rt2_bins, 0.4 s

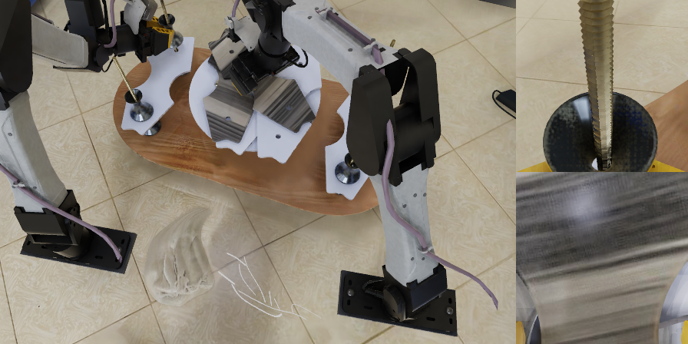R 395 16 258, 20 23 -95, 76 -65 0, 76. L 499 255 242, 69 -64 -33, -68 -73 -1, 20. Camera -101 -75 875, 41 8 -91, 18 -98 -1

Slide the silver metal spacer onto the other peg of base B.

0 128 128 128 128 128 128 47 128 128 119 128 128 128 213
